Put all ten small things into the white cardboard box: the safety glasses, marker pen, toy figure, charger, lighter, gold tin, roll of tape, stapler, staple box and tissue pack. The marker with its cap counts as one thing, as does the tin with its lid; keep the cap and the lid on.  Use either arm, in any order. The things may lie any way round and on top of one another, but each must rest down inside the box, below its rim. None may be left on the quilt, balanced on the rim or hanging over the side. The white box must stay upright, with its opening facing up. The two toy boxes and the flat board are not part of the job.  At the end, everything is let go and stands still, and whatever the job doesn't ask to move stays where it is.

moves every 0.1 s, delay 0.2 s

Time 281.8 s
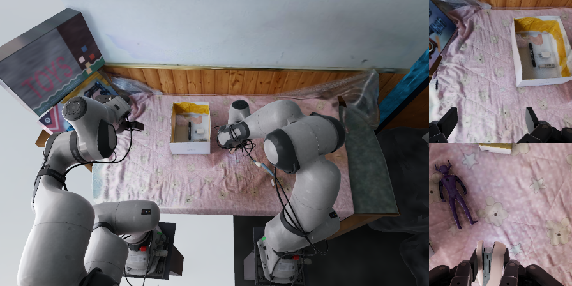C556 R524767419500600500594500467034e561625337 L413691392504588547600496497089e427641242

R475477505500496500490
R475479504500495500490
R473481505499495499490
R472484506500496499490
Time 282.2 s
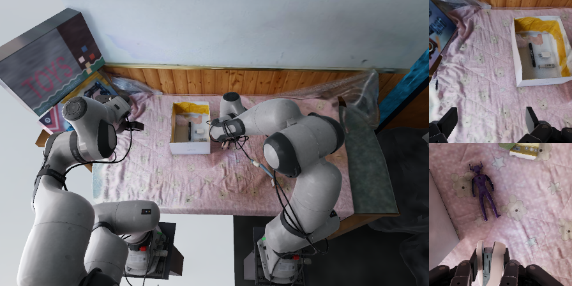C556 R513757422499600500596501474034e559624335 L413691392504588547600496497089e427641242

R470486507500496499490
R470488507500496499490
R469490507499495499490
R468491507500495499490
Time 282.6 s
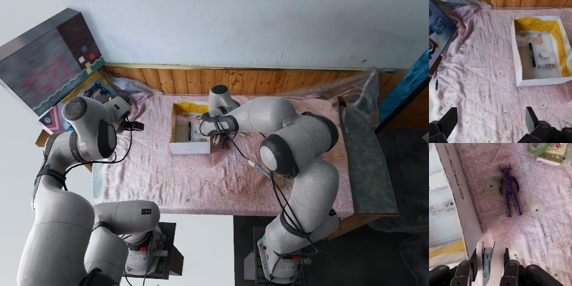C556 R502751424500600500598500479034e557625336 L413691392504588547600496497089e427641242

R468494507500495500490
R468496508500495499490
R468497508500494499490
R466499508500494499490
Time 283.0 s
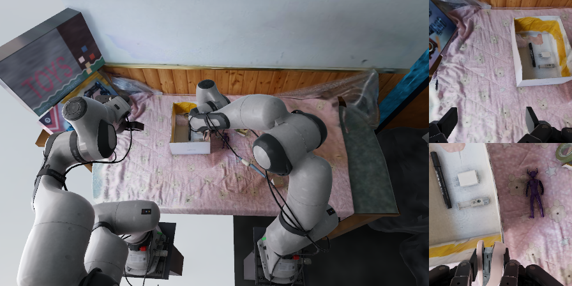C556 R489748427499600500599501487034e552629339 L413691392504588547600496497089e427641242

R467502507500494499490
R468505508500493499490
R470513508500493499490
R473519507500493499490
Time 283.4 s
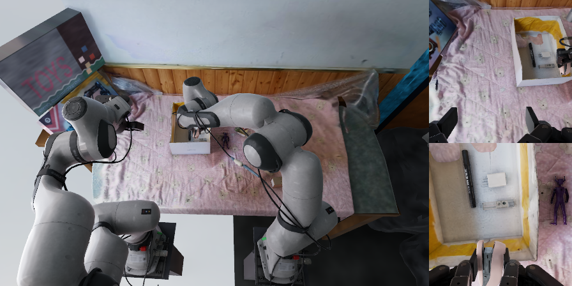C556 R473748430500600500600500498034e545636345 L413691392504588547600496497089e427641242

R481526506500494499490
R486530505500496500490
R494533504
R497535503
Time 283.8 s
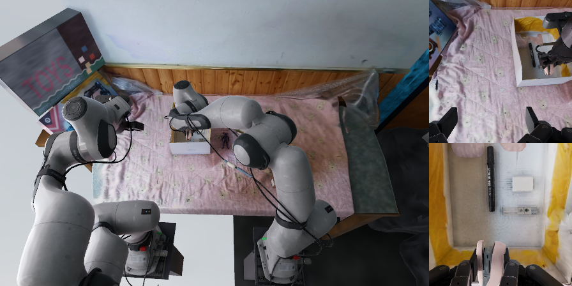C556 R464758432500600499600500507034e540645351 L413691392504588547600496497089e427641242

R499534502
R499530502
R499525502
R500519502
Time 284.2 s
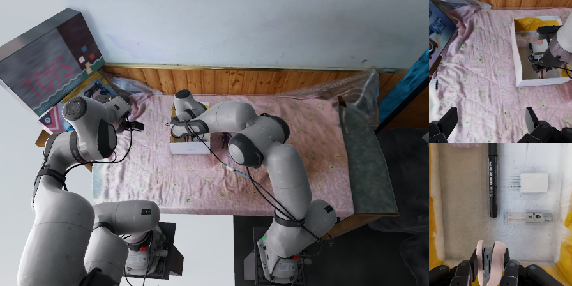C556 R463773432499600499600501507034e537651355 L413691392504588547600496497089e427641242

R500515502
R500513502
R499511501
R500508501
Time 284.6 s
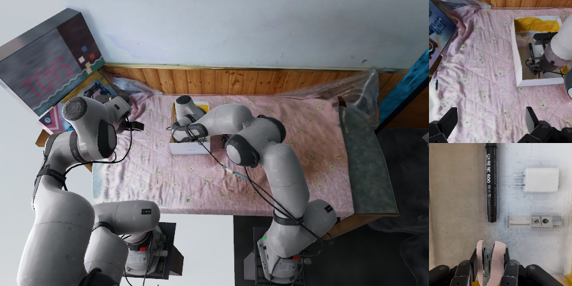C556 R463779433499600499600501507034e536655357 L413691392504588547600496497089e427641242

R500506502
R500506502
R500508502
R500508501
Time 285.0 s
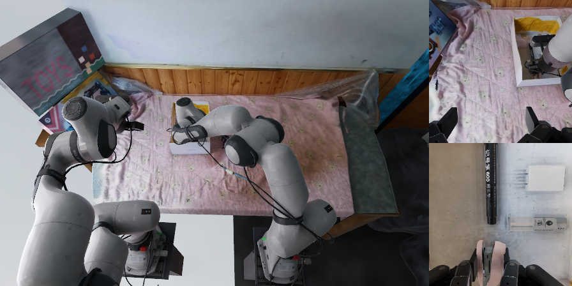C556 R463783433499600499600501507034e535657357 L413691392504588547600496497089e427641242

R500506502
R500503502
R500502502
hold
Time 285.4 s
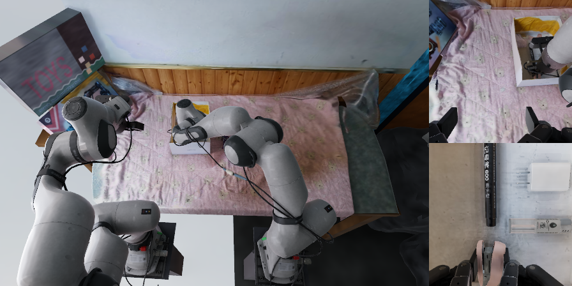C556 R463785433499600499600501507034e535658358 L413691392504588547600496497089e427641242

hold
R500500501501500499540
R500500501501500499540
R500500500500500499540
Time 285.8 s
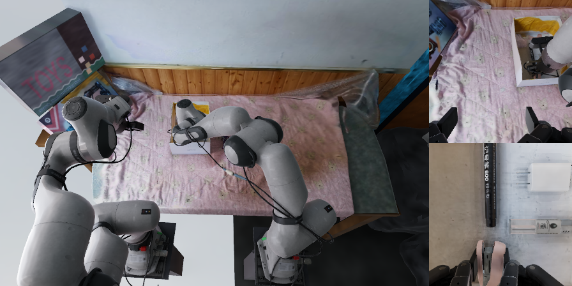C556 R463785433500600499600500507034e534658358 L413691392504588547600496497089e427641242

R501500501500500500535
R501501501500500500526
R501501500500500500517
R500501499500500500508
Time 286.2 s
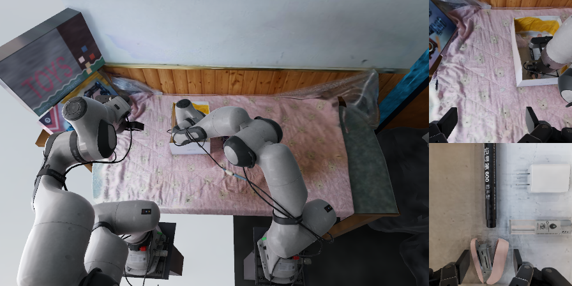C556 R463785433500600500600500507069e534658358 L413691392504588547600496497089e427641242

hold
hold
R500488500
R500475500
R502454498
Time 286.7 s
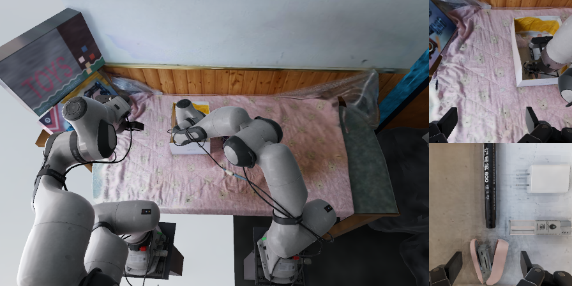C556 R463784433500600500600500507077e535656357 L413691392504588547600496497089e427641242

R504444496
R517446491
R529454486
R534472484
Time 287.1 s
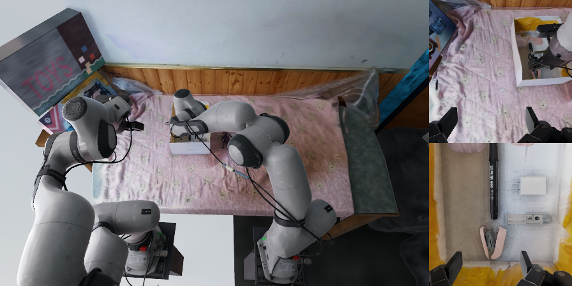C556 R464765433500600500600500507077e538648353 L413691392504588547600496497089e427641242

R530482485
R528493486
R530494486
R532495485500499500500
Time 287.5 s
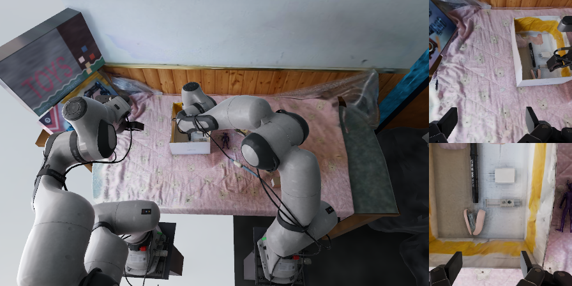C556 R476753427500600500600500507077e547635345 L413691392504588547600496497089e427641242

R532497484
R531500484
R532500485
R532500486
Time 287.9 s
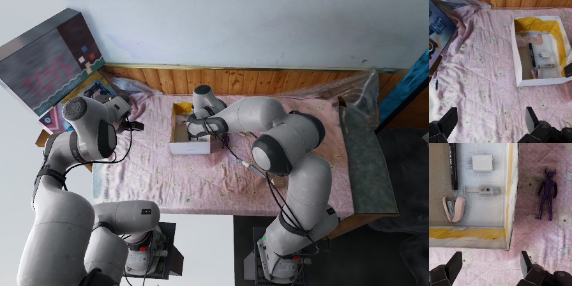C556 R491752420501600500600500508077e554627337 L413691392504588547600496497089e427641242

R532501486500499500500
R532502486
R532502485
R531502485500499501500
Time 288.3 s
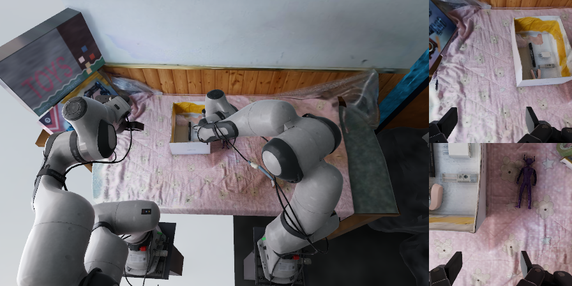C556 R504752414501600499600499509077e559622330 L413691392504588547600496497089e427641242

R531503485
R532504486
R532504486
R531504486
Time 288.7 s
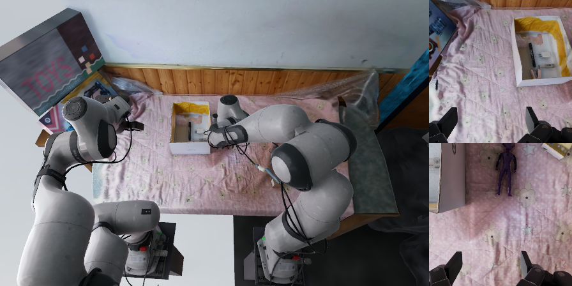C556 R517753408500600499600500510077e564619323 L413691392504588547600496497089e427641242

R531505486501499500500
R531506486
R531507486
R531507486
